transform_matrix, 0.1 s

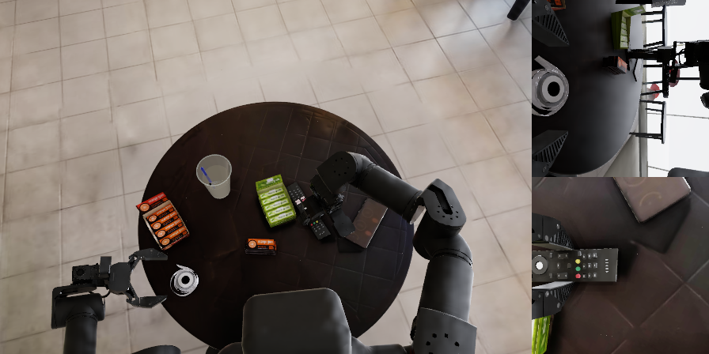R 456 -139 15, 10 4 -99, -40 92 0, 45. L 295 300 65, 0 -95 -31, -100 0 0, 108. Camera 32 24 1210, 44 -2 -90, -9 -100 -2
right matrix: -0.911 -0.400 0.095 0.456 -0.398 0.916 0.043 -0.139 -0.104 0.001 -0.995 0.015; gripper: 0.045
left matrix: 0.003 -1.000 0.003 0.295 -0.314 -0.004 -0.949 0.300 0.949 0.002 -0.314 0.065; gripper: 0.108

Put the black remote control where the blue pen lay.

right matrix: -0.911 -0.400 0.096 0.454 -0.398 0.916 0.044 -0.141 -0.106 0.002 -0.994 0.022; gripper: 0.000
left matrix: 0.002 -1.000 0.003 0.294 -0.314 -0.004 -0.949 0.300 0.949 0.001 -0.314 0.065
